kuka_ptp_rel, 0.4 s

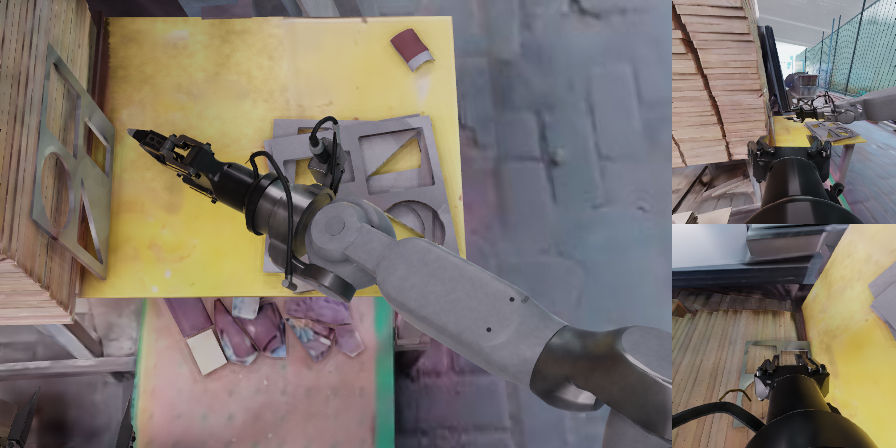R joints -17 72 -48 64 131 -6 -11, 610 177 100, 54 82 -20, -3 -22 -97, 34. L joints 127 -70 -31 -134 -11 -7 -6, 297 210 174, 95 -13 -28, -14 -99 -2, 88. Camera 134 -30 1069, 35 -2 -94, -4 -100 0

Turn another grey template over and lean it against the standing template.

R: PTP_REL {A1 2.83, A2 -6.90, A3 -1.49, A4 9.51, A5 -0.73, A6 0.66, A7 9.69}
R: GRIP(35.0)
